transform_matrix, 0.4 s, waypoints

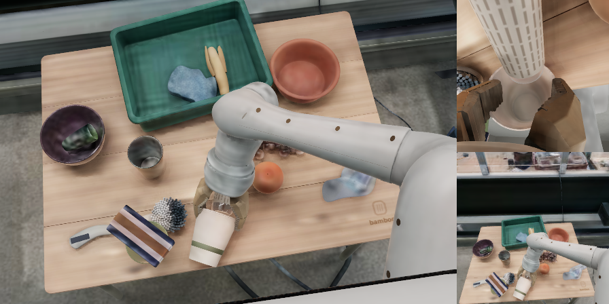R 401 -6 45, -44 31 -85, -44 -89 -10, 92. Camera 154 18 1082, 36 -5 -93, -14 -99 0
matrix: 0.786 -0.438 -0.436 0.401 -0.328 -0.893 0.307 -0.006 -0.524 -0.098 -0.846 0.045; gripper: 0.092

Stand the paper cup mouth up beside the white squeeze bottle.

matrix: 0.786 -0.440 -0.433 0.394 -0.330 -0.892 0.308 -0.004 -0.522 -0.099 -0.847 0.045; gripper: 0.090
